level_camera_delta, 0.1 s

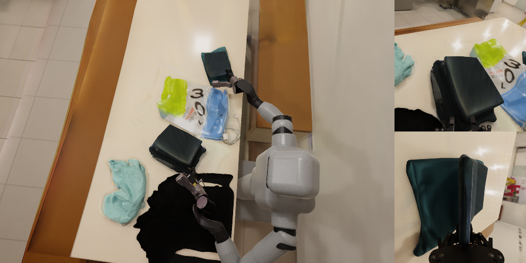R 210 1382 851, -23 57 79, -13 -82 55, 13. L -52 1259 141, -39 62 68, 71 -27 65, 32. Camera 1460, 0 96 29, 100 0 0

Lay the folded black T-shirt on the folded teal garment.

R499507499499500500487 L500500500500500500499
